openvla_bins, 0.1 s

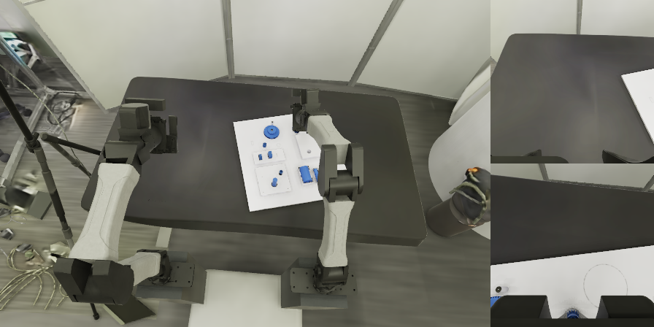R 205 -141 1098, -4 -21 98, 100 -3 3, 12. L -244 -62 828, 3 -35 94, 100 5 -2, 73. Camera 934, 0 -47 -88

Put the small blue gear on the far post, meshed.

127 125 123 128 128 128 0 128 128 128 128 128 128 255
